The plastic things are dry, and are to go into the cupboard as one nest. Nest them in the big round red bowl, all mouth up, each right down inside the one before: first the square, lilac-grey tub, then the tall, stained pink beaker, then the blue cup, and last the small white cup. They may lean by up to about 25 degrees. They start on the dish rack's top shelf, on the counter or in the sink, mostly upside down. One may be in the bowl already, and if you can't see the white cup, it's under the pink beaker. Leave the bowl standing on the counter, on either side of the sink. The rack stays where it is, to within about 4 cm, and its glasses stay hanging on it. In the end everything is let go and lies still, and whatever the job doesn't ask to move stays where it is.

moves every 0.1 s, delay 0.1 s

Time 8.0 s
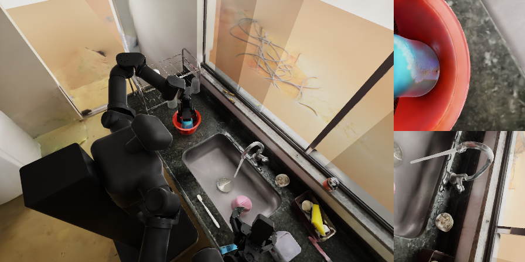C554 R559696292542560568584503445095e471690221 L485755442499600500400499493064e408660461

L502500500500500499460
L501500500500500500460
L500494500
L500488500
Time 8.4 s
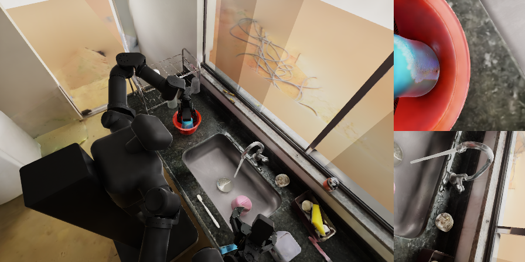C554 R559696292542560568584503445095e471690221 L486755442500600500400500493065e408660461

L500489500
L500488500
L499486500
L500483500
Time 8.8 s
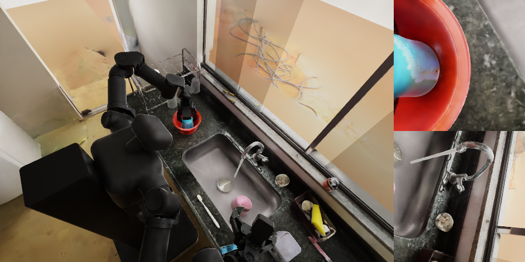C554 R559696292542560568584503445095e471690221 L486751442500600500400500493065e407659461

L500483500
L500486501
L500486501
L499484500
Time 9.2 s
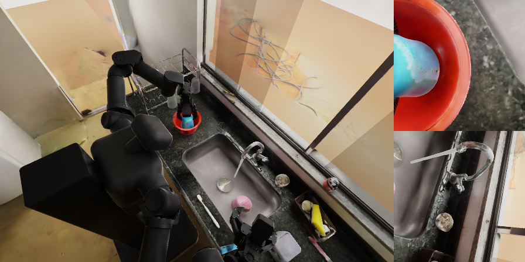C554 R559696292542560568584503445095e471690221 L486746442500600500400500493065e406658460

L500482501
L500483501
L500483501
L499485500
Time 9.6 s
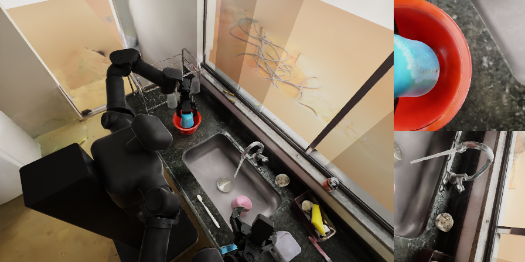C554 R559696292542560568584503445095e471690221 L486740442500600500400500493065e405656460

L500485500
L499484500
L500483501
L500483501
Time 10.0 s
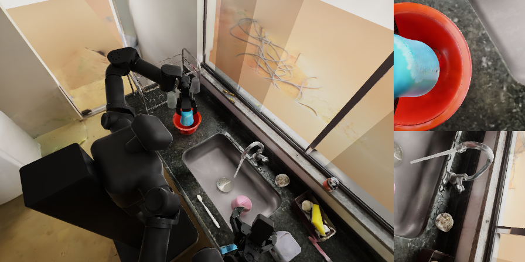C554 R559696292542560568584503445095e471690221 L486735442500600500400500493065e404655459

L499483501
L499486500
L500485500
L499484500
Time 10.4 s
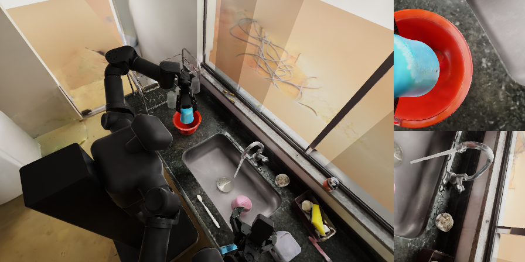C554 R559696292542560568584503445095e471690221 L486729442500600500400500493065e403653458

L500483501
L499483500
L499483500
L500485500
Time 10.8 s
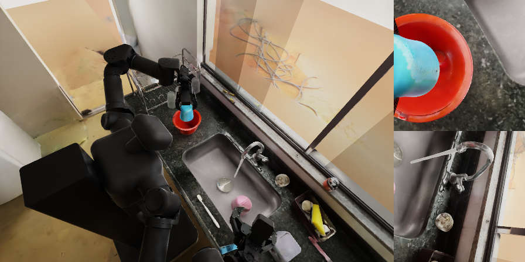C554 R559696292542560568584503445095e471690221 L486723442500600500400500493065e402652458

L500491500
L499496500
L498498500
L498498500
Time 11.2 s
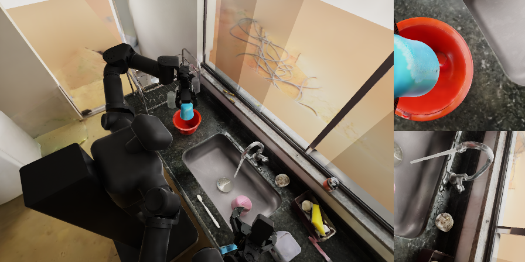C554 R559696292542560568584503445095e471690221 L486721442500600500400500493065e402651457

hold
hold
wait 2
L503500500501502499490e500499500
L511499500504506496490e503496498
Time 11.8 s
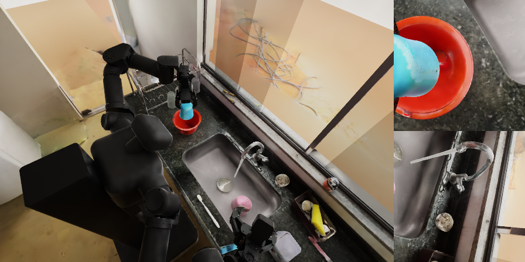C554 R559696292542560568584503445095e471690221 L486720442500600500400500494065e402650457

L524498498508513492490e506491496
L534497493511520489490e509487494
L539497486513526487490e511483492
L540497476513531487490e512480489
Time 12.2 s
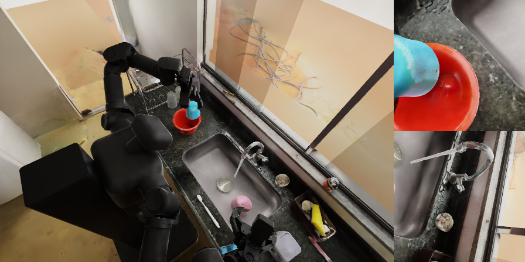C554 R559696292542560568584503445095e471690221 L497719440514598512402512517065e405647455

L537499465513536488490e514478487
L529503454512539491490e515477484
L515511445510541495490e515476482
L499519442508543499490e514476480
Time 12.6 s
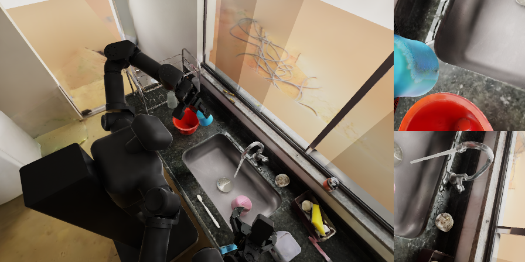C554 R559696292542560568584503445095e471690221 L511719424538592514429519568064e411638449

L479527446507542505490e513476478
L462532454506539510490e512477477
L449534464505536513490e511479477
L440533477504531516490e509481477
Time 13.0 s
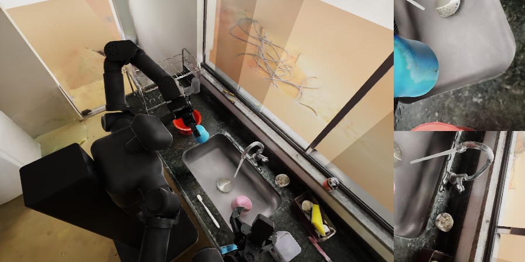C554 R559696292542560568584503445095e471690221 L502730403534594500481507598064e416628441

L436528489503525519490e509483478
L439521499503519518490e508486481
L448514504503514516490e505489484
L459509505502510513490e504492488
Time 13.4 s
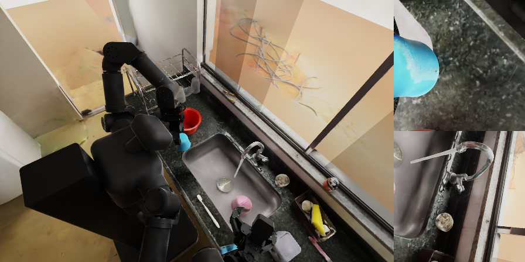C554 R559696292542560568584503445095e471690221 L477740399509600497514502599064e419622433

L476505504501506507490e502496493
L489502501500502503490e500498497
L495501498
L498501498
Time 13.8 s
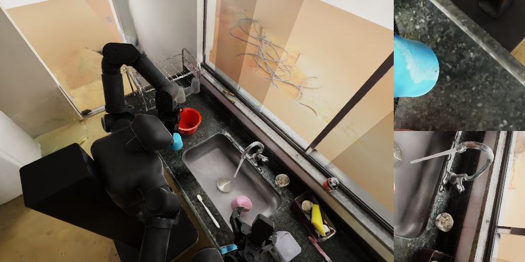C554 R559696292542560568584503445095e471690221 L469742401500600499522501598064e420620430

L498501498
L498501498
L498501498
L499501499
hold
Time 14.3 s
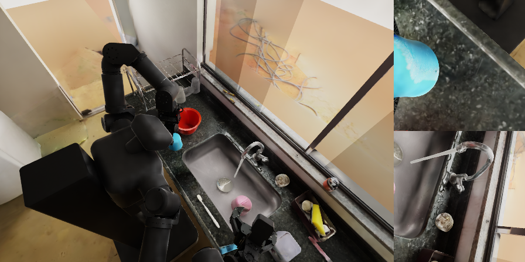C554 R559696292542560568584503445095e471690221 L468742400500600498521502598064e420620430

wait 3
L499506499
L500512499
L498515501
L499515502
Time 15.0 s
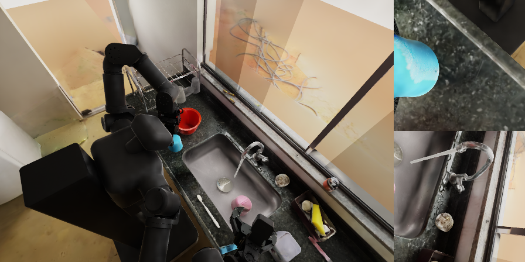C554 R559696292542560568584503445095e471690221 L468745400500600497522503598064e422621430

L499515502
L499515502
L499515502
L499513502
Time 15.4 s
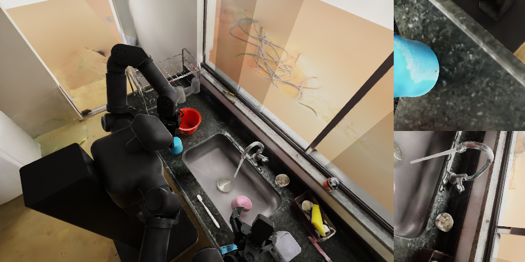C554 R559696292542560568584503445095e471690221 L468751400500600497522503598064e426624432

L499513502
L499513502
L498510502
L499506502
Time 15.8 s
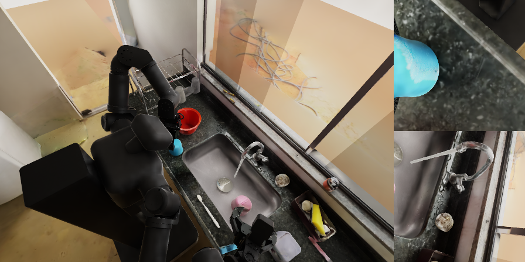C554 R559696292542560568584503445095e471690221 L468756400499600497521503598064e430626433

L500503502501500500530
L500501502501500500530
L500501503501500500527
L501500503501500500514
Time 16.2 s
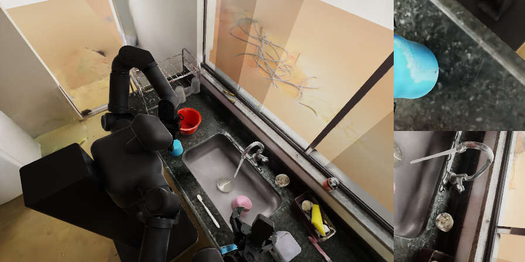C554 R559696292542560568584503445095e471690221 L468757400499600497522503598085e431626434

hold
hold
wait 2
L500494500
L500488500
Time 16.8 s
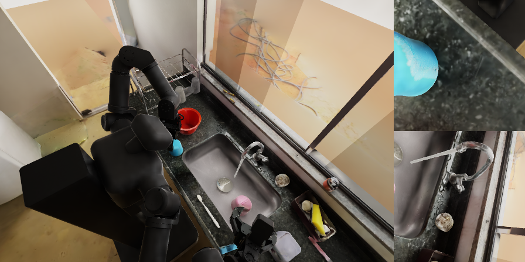C554 R559696292542560568584503445095e471690221 L468757400499600498521503598095e430626434

L502489499
L503489498
L501486498
L502484498
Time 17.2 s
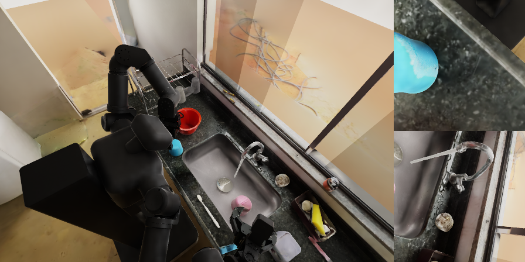C554 R559696292542560568584503445095e471690221 L467752401498600499521502598095e428624432

L502484498
L502484497
L503485497
L503491498
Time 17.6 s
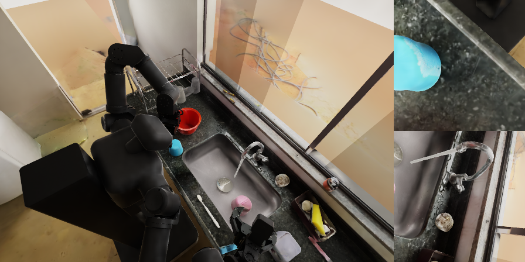C554 R559696292542560568584503445095e471690221 L467746401498600499521502598095e424622431

L502497498
L500499497
L500499497
L500499497
L500499497
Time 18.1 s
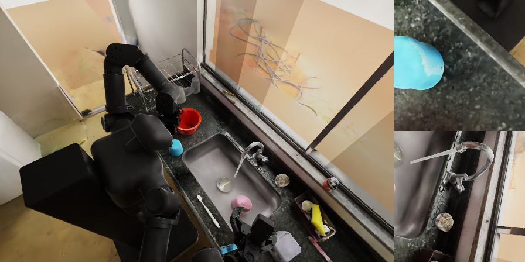C554 R559696292542560568584503445095e471690221 L468745401499600499521502598095e423621430

hold
hold
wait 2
L505498506501498498500e496500501
L518489523504491495500e488500503
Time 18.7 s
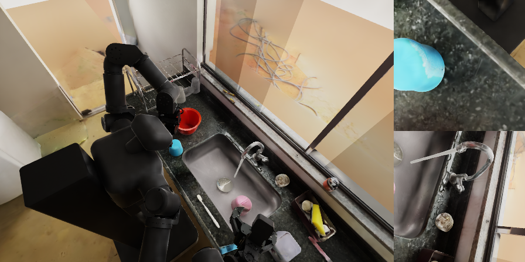C554 R559696292542560568584503445095e471690221 L468745400500600498521502598095e421621431

L533477550508482490500e476500506
L542463576510474486500e464502509
L537450597511467484500e455505511
L522440614511462483500e449510512
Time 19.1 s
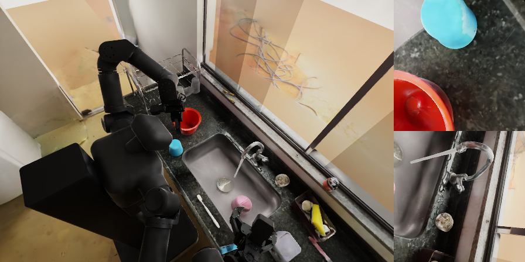C554 R559696292542560568584503445095e471690221 L481733423513599510492491599095e411622433

L499437624509458484500e445516513
L473441625506456486500e445522513
L449452618502457489500e448528513
L432466604498459492500e453533513
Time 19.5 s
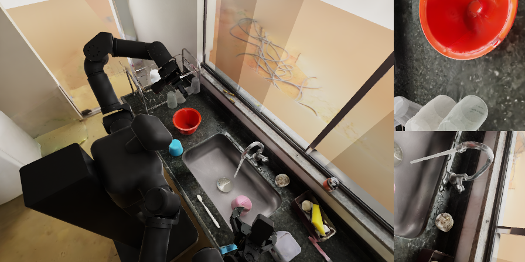C554 R559696292542560568584503445095e471690221 L477710471520593531436488576095e390630439

L422483587495463494500e459536512
L422498568493468496500e466536511
L428509550492473498500e474534510
L440514534492479500500e482529508
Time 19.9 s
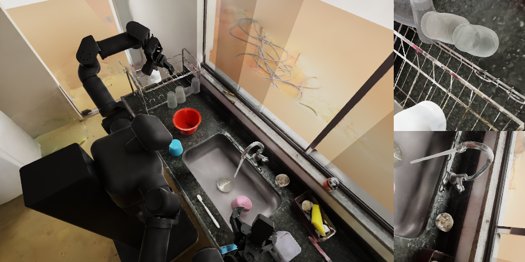C554 R559696292542560568584503445095e471690221 L447704504510594532407498536095e375643444

L455514522493485500500e488522506
L473510512496491500500e493513503
L487504505499496501500e497505501
L495501502
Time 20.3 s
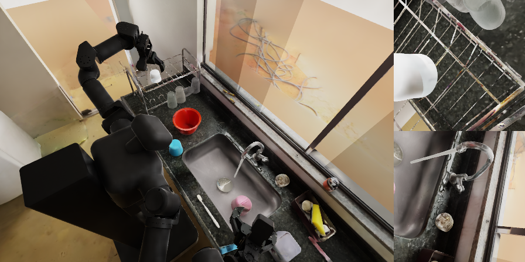C554 R559696292542560568584503445095e471690221 L432709511506597525402501519095e370651446

L497500501
L497500501
L496500501
L496501501
L497501501
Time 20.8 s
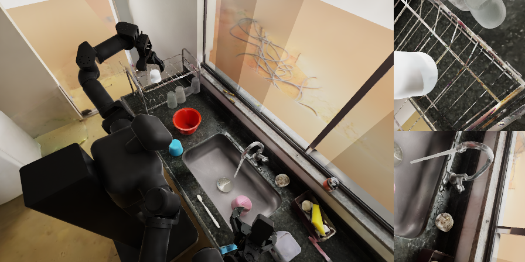C554 R559696292542560568584503445095e471690221 L431709511505597526402500518095e370652446

hold
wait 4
L497503504
L493506508
L496505505
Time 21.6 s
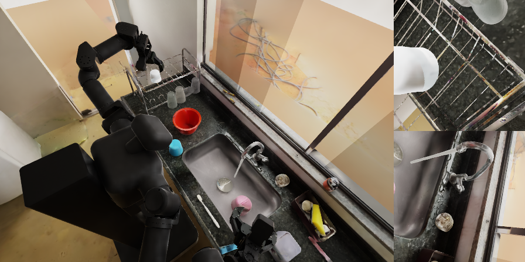C554 R559696292542560568584503445095e471690221 L429710513504596526402499518095e370652446

L501508503499500499489
L503512503500500499489
L504512501500501499491
L505511500499501499495
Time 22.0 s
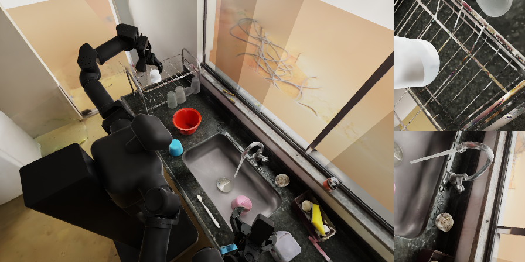C554 R559696292542560568584503445095e471690221 L428713515503596526402498517086e370655447

L505512502
L504510501
L504506500
L504503500500500498460
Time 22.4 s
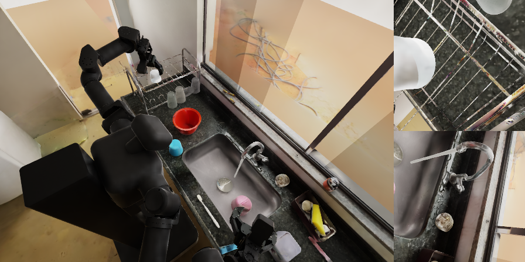C554 R559696292542560568584503445095e471690221 L428717516503597526402498517083e370657448

L504501499500501498460
L503500498500501499460
L503500498499501499460
L503501499499500499460
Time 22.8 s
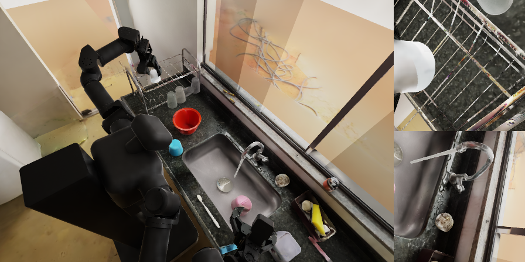C554 R559696292542560568584503445095e471690221 L429717516504597526402499518056e369657448

L503501499500500499460
L502501499500500500460
L502495499
L501489499
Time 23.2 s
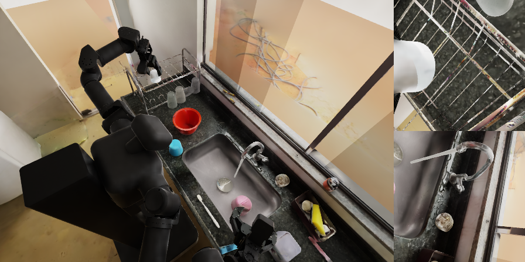C554 R559696292542560568584503445095e471690221 L429717516505597525402500518056e369657448

L497489502
L497488502
L498486501
L498483502
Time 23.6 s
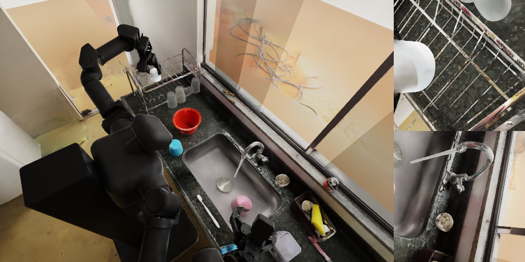C554 R559696292542560568584503445095e471690221 L430713515505597525402500518056e371655448

L498483502
L497487502
L497487502
L498485502
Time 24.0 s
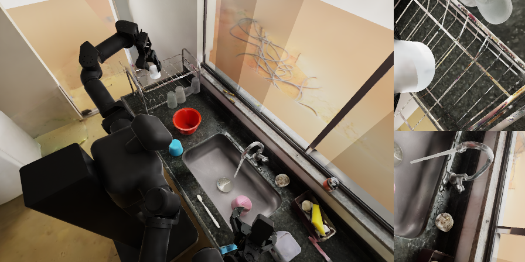C554 R559696292542560568584503445095e471690221 L430708515505597525402500518056e372652448

L498483502
L498484502
L497484502
L497483502
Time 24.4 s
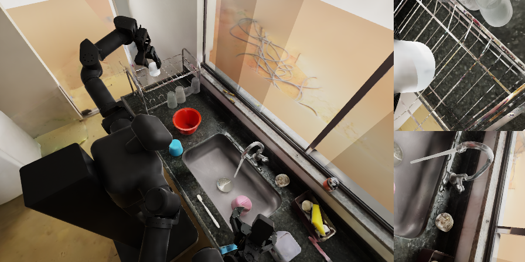C554 R559696292542560568584503445095e471690221 L430702515505597525402501518056e374649447

L498486502
L498487502
L498486501
L498483502
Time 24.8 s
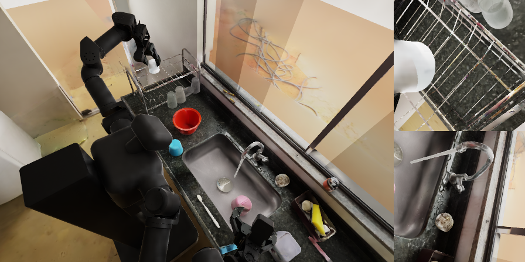C554 R559696292542560568584503445095e471690221 L430697515505597525402501518056e376646447

L497483502
L497484502
L498484502
L498487502e509488496
